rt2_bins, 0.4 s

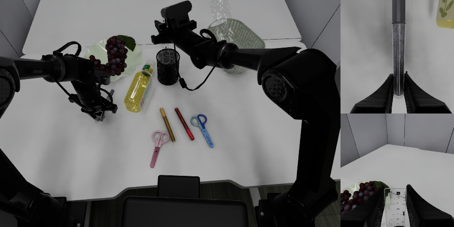R 515 14 230, 83 51 -20, 52 -85 -1, 29. L 285 217 54, 0 1 -100, -28 -96 -1, 14. Camera -114 -1 697, 54 -1 -84, -1 -100 1

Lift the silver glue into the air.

0 129 128 101 128 128 128 255 128 128 128 128 128 128 255
